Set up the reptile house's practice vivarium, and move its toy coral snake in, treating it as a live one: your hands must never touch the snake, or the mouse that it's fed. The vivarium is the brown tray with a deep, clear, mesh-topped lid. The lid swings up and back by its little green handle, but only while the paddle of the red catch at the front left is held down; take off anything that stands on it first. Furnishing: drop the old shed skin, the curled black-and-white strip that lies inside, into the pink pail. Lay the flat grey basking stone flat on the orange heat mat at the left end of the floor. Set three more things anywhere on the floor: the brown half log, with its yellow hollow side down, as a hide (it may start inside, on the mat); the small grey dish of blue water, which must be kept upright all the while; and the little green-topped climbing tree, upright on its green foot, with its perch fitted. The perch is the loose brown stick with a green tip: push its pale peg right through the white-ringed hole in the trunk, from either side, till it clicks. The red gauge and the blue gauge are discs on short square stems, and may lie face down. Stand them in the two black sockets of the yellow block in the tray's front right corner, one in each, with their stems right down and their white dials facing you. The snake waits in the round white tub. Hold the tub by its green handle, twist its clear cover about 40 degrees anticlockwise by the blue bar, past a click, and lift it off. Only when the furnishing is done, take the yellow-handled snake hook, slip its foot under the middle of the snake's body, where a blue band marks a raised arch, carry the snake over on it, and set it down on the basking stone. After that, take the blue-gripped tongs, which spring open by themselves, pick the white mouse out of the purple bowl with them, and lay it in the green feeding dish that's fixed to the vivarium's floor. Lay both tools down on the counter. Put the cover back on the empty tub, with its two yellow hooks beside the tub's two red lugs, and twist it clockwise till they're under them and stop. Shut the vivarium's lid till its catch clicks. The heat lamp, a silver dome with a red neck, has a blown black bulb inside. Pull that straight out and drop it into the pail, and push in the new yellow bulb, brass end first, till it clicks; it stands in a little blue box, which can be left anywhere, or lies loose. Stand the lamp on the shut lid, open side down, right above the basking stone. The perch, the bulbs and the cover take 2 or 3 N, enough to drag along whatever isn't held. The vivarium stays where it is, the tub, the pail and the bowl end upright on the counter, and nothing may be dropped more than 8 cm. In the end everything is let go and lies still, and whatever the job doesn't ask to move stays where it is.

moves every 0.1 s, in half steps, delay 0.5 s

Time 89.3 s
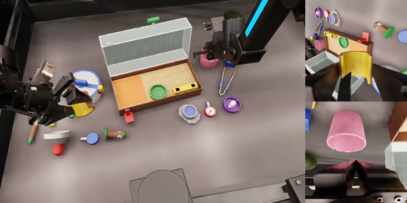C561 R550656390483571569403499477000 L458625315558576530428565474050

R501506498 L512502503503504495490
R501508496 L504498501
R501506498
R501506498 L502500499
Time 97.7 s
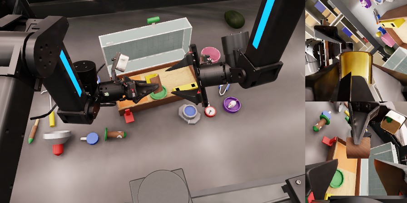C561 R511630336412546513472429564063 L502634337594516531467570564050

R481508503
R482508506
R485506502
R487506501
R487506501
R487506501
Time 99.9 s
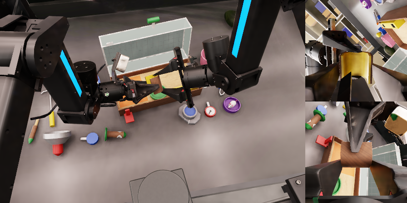C561 R502635338414548517472428563046 L502634337594516530467570564050

hold
hold
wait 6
L499498502500500500514
L499498502500500500513
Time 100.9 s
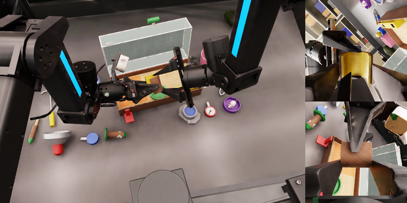C561 R502635338414548516472428563046 L502634337594516530467570564050

L499500502500500500511
R501498511
R503498513502506499490
R503498513502506499490 L499502496
R502498509 L499502496
R500498506 L482498491
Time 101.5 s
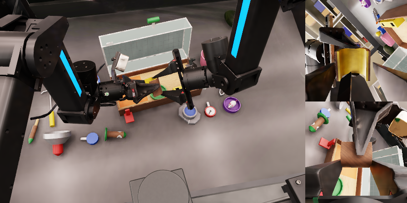C561 R501635336414548514470429563046 L502634337594516531467569564061

L463496484
R499506512509496490490 L449492482
R498514522520492479490 L449490482
R497518526529488470490 L465500482491490504475
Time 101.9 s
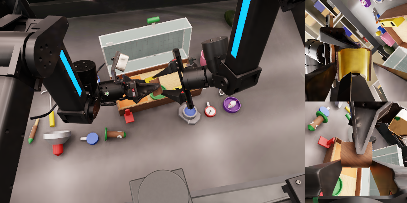C561 R501635337414549515470428563046 L502634337594516531467569564061

R496522522529486468490 L477512484482478506475
R498524522529486468490 L485520488475470508485
R498522524529486468490 L483518493473468507500
R498520524529486468490 L480514497473468507500
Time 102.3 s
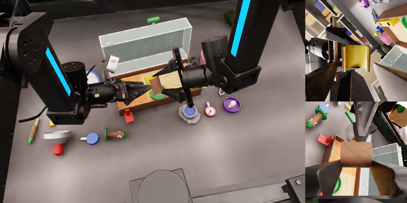C561 R502636339416551517468427561046 L495633335593517531466570563061

R498520524529486468490 L481516495473468507500
R498520524529486468490 L481518493473466507500
R497520526529486468490 L481518493473466507500
R497522526529484468490 L479516494473466507500
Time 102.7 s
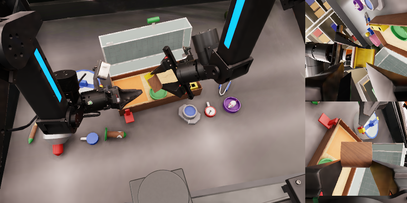C561 R501639344424561520453425547046 L490635331589523539458575552038

R500524525529486468490 L479516494473466507500
R502526523528486466490 L477518492473466507500
R500524525528486466490 L478520490471466507500
R499522527530486467490 L478520490471466507500
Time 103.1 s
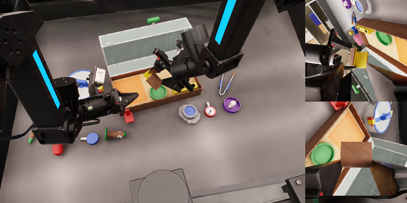C561 R501642348434571526436429529046 L487638330579535550447580528038

R502524525529486468490 L478520488471466507500
R502524525529486468490 L476522487471466507500
R501522527529486468490 L476522487471464507500
R497520528530486467490 L476520487471464507500
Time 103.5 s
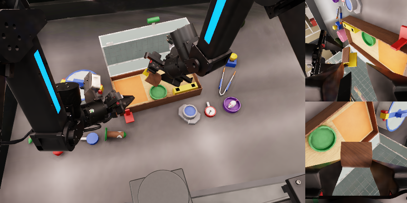C561 R500646354447577535420441509046 L483642327564550559439579500038

R497518528530486467490 L477520486471464507500
R499520527529488468490 L476522483471466509500
R501520527529488468490 L476522483471466509500
R500520525529488468490 L474522483469464508500
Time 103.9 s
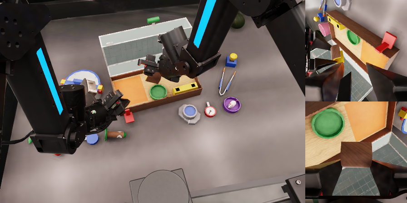C561 R500649359457579544411455494046 L480644326552561560438575477038

R498520524531486469490 L474522483469464508500
R497534518521490477490 L474522483471464509500
R498550514512494487490 L474522481471464509500
R500550508505498495490 L474522481471464509500
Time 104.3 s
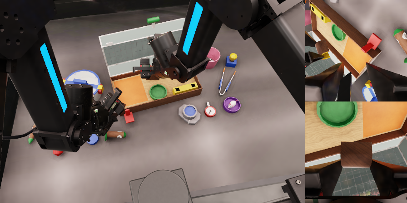C561 R499653364469577556405477479046 L476648323535575557443565450038

R499542502 L474522481469464508500
R499528502 L475522479468466510500
R499518502 L473520476468466510500
R499510502 L473520476470464511500
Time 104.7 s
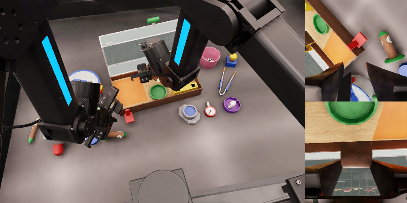C561 R499658368476572565405495471046 L473651321522584549452553431038

R501508498 L472520474470464511500
R502508494499500498514 L472522472468466512500
R502508494499500498510 L473524470466466512500
R505498489499500498508 L471522469466464512500
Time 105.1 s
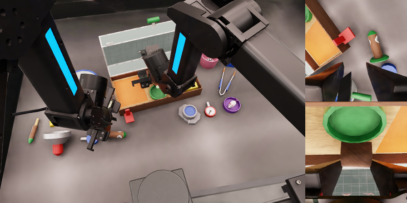C561 R499666369477571566405498470046 L469655318510593536466538414038

R507486483 L470522467466464512500
R505464481 L477514471477476510500
R500444484 L483508477488490507500
R522456473502504501507 L490504485494496507500
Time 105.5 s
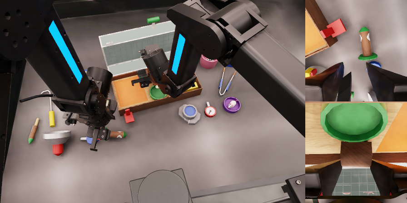C561 R498666370477570567405498470051 L466658316499598519485519403038

R543478462498510501507 L490502489497498505500
R559490456496514501505 L490502489497498505500
R540490474498510501500 L492502490497500505500
R537486477501510502500 L494502490
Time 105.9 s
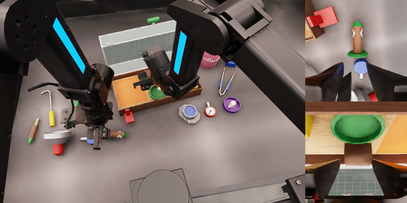C561 R500663366478572566405499469055 L463661313494600504501504400038

R546484469499512502500 L496502493
R560486460498514499500 L497502495
R541488478499510502500
R539488477499510502500
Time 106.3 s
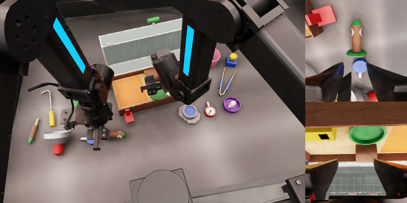C561 R509659358482574565403499474062 L462661313493600503502503400038

R548486467499512502500
R559486458498514501500
R540488475499510502500
R537486477499510502500
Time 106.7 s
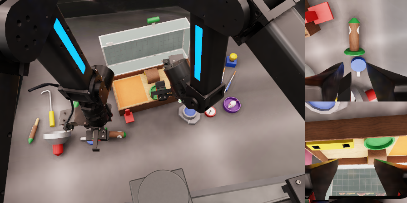C561 R518658351486576564402499480062 L462661312492600502502502400038

R546486467499512502500
R556488461498514499500
R542490476500512500500
R534490482502510501500
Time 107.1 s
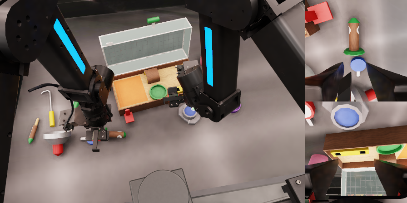C561 R527657344491577563401499486062 L462661312492600502502502400038

R530490481501508502500
R530492479500508500500
R526494482500506500500
R523494485500506500500
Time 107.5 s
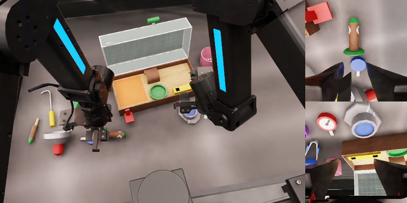C561 R536655337495579562400499493062 L462661312492600502502502400038

R520496489
R517496490500504500500
R515496490
R513496491498504499500
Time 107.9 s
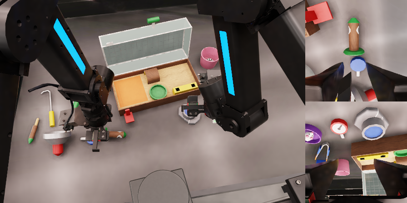C561 R541654333497579562400499497062 L462661312492600502502502400038

R513498491
R510498492
R505498495
hold
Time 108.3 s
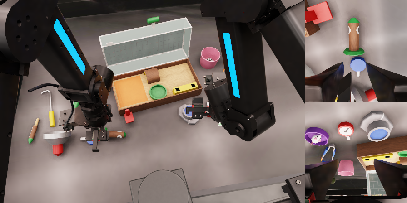C561 R544653331499579562400499499062 L462661312492600502502502400038

hold
hold
hold
hold
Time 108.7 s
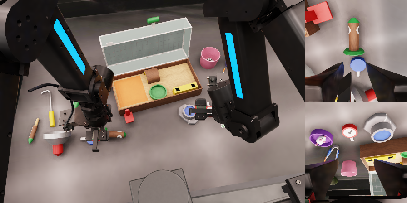C561 R546653330500579561400499501062 L462661312492600502502502400038

hold
hold
hold
R478518504 L517520505
R454538508 L535540507
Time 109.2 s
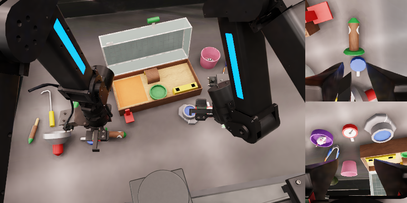C561 R546653329500579561400499501062 L462661312492600502502502400038

R460536502 L535536507
R467538499 L523532506
R462544504498506499500 L511534507
R464536503 L505528503
R476538504 L503520503
R483546510 L502518507
R489544510 L503518505
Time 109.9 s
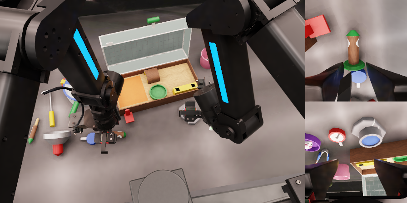C561 R539658331498579561400498499062 L466667312491600501501501400038

R500536508 L501516502
R506526508 L501508502
R507520506 L501504502
R504510501499500498460 L501500502500500500463
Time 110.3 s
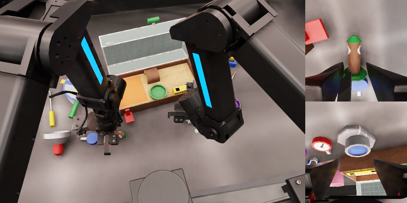C561 R532666333498579561400497501062 L467672313492600502502502400038

R504506499499498496460 L501500502500500500463
R504504499499498498460 L501500502500500500477
R504502499499500498460 L500500500498500499481
R505502497499500498460 L500500500498500499481
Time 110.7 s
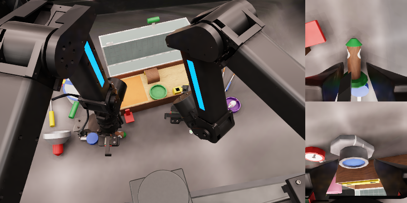C561 R530672335499579561400497502062 L467675313492600502502502400038

R505504497 L500500500500500500481
R505490497 L502488501
R503478497 L502474501
R502458501 L501454502
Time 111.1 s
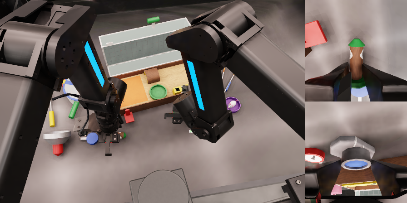C561 R530672335499579561400497502050 L467675313492600502502502400020

R496442507 L501442504
R496458507 L501460502
R497482505 L502484499
R499496502 L501498496
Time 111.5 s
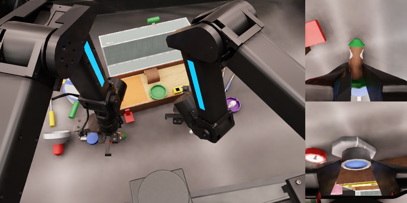C561 R531672334500580560400498502050 L467674313491600501502501400020

R499496504
R497494505
R497496505
R499496504
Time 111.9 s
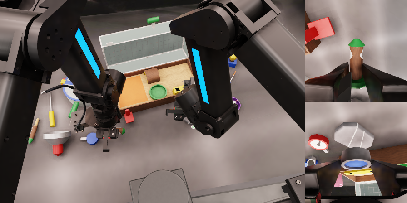C561 R531665334500580560400498502050 L467667313492600502502502400020

R499496504
R499496504
R499498504
hold
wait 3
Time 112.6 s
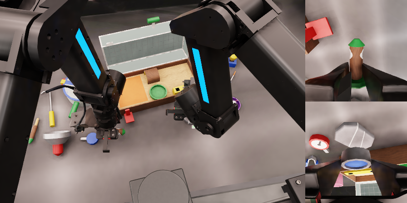C561 R531664334500580560400499502050 L467667313491600501502502400020

R497464528500508500490 L468474489
R493428558500518500490 L437448479
R492432577502524501490 L428442483
R498464568498526499490 L439450488
R503484557493528496490 L450456487
R503490536494520498490 L467474491
R499498541496520499490 L467474491
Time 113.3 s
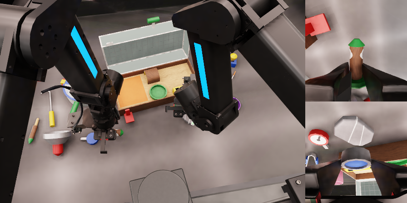C561 R531662336501580560400499503050 L466665312491600501502501400020

R501508552496522499490 L460466485
R498508568498526499490 L448458486
R504510540496520499490 L467472491
R503524534495518497490 L468472489
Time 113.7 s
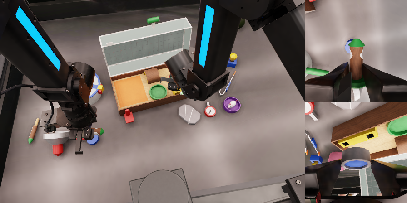C561 R529652351510579561402498518050 L453654308491600501503502400020

R501538544495520497490 L457462484
R501540550496522499490 L446456484
R505554535496518499490 L469474492
R505568520496512499490 L493492496
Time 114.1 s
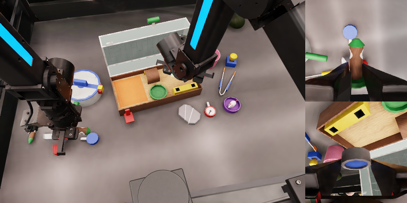C561 R527651363517578560405497531050 L445648306491600502503502400020

R505568503495506497490
R505556497
R502536499 L503500505
R503524497 L501500504
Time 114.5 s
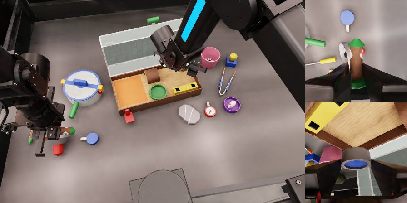C561 R526657374524579557410497543050 L436640303491600502504502400020

R501512498 L501500504
R501508498
R501506496500502500514
R501506496500502500510
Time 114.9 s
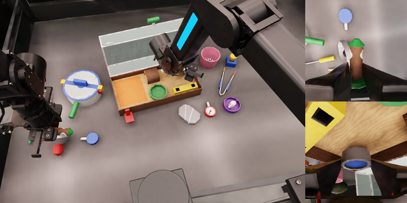C561 R526667376527580554411499546050 L436640302491600501503501400020

R501506496500502500508
R502506494
R501506496
R501504498
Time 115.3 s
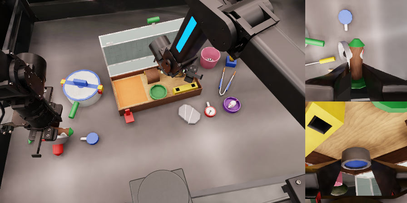C561 R526669376527580554411499546050 L436640302492600501502501400020

R495476486
R490448477
R494434467497494505515
R504432462493488512515
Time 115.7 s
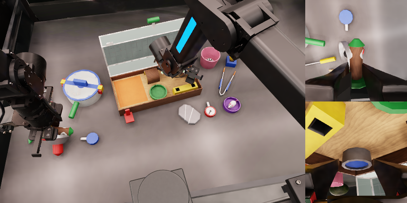C561 R527669376527579554412498547059 L436640303492600501502502400020

R510450463492488514509
R510468455489482518500
R511478443486478521500
R510484455489480520500
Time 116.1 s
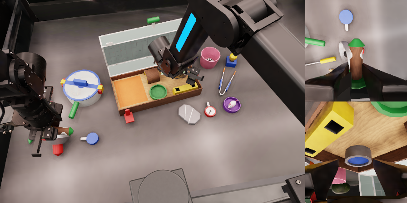C561 R527666372528580553412500547059 L436640303492600501502502400020

R509490457488480522500
R510494447487476524500
R510496453489480520500
R508502455489478520500
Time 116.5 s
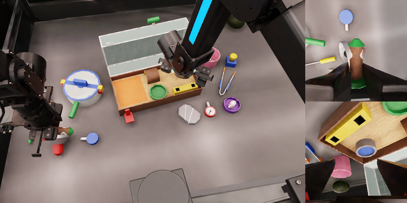C561 R529656362517585549408495540073 L436640303492600501502502400020

R509506453490476522500
R510508453489478520500
R504510464491482516500
R501514471494486513500
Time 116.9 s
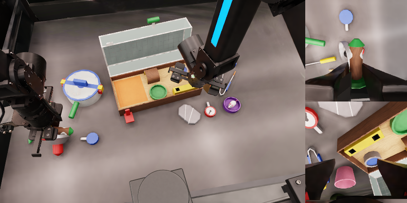C561 R533656351502591541406488530073 L436640303492600501502502400020

R503516474495488511500
R502512478497490512500
R500508484497490510500
R500506485498492508500
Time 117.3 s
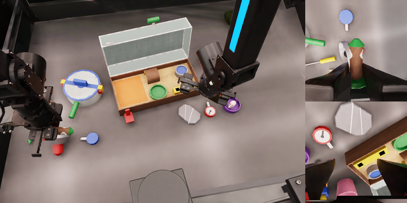C561 R536657342487593534404479521073 L436640303492600501502502400020

R499504487498492508500
R499506487498494508500
R501506488498494506500
R499504487498494506500
